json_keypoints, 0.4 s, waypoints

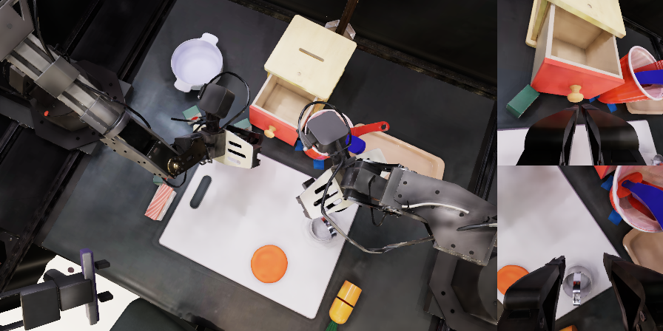R 32 -85 136, 13 29 -95, 82 -56 -6, 40. L 80 57 88, 68 -43 -59, -10 -85 51, 2. Camera -118 -12 717, 21 10 -97, 42 -91 0
{"right": {"points": [17.0, -119.6, 249.8, 7.3, -68.3, 137.7, 56.8, -102.2, 134.0]}, "left": {"points": [-2.2, 109.3, 159.2, 78.4, 48.1, 93.8, 80.6, 66.6, 82.8]}}

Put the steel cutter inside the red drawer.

{"right": {"points": [-36.6, -163.0, 240.6, -46.1, -122.4, 124.2, 3.8, -154.9, 124.0]}, "left": {"points": [-2.2, 109.5, 156.3, 78.2, 48.8, 90.3, 80.4, 67.4, 79.4]}}
